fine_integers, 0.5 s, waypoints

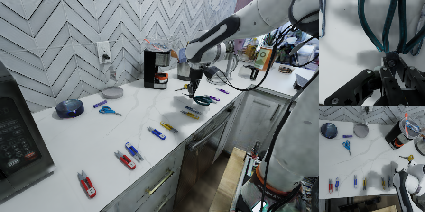R 449 -255 58, -1 2 -100, -5 100 2, 19. Camera 152 512 478, 48 -70 -53, -81 -59 5
44898,-25543,5755,796,-31328,-359,1914

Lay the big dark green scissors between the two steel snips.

41904,-28727,4787,-1795,-31275,99,51
